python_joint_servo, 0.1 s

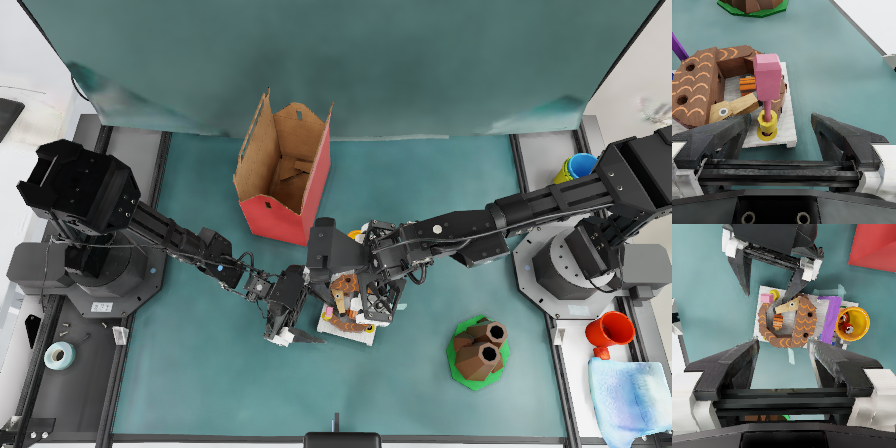R joints 15 6 1 -8 68 21, -89 -33 204, 4 30 -95, 100 -7 2, 49. L joints -10 18 47 16 -37 -6, -113 27 35, -31 -82 -49, -93 36 -1, 63. Camera -304 -1 906, 42 1 -91, 0 -100 -1
right.servo_j([0.264, 0.108, 0.010, -0.146, 1.181, 0.370])
right.gripper.move(0.049)
left.servo_j([-0.173, 0.316, 0.822, 0.274, -0.647, -0.111])
left.gripper.move(0.063)

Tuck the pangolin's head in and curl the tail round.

right.gripper.move(0.050)
left.servo_j([-0.175, 0.297, 0.821, 0.268, -0.610, -0.124])
left.gripper.move(0.065)
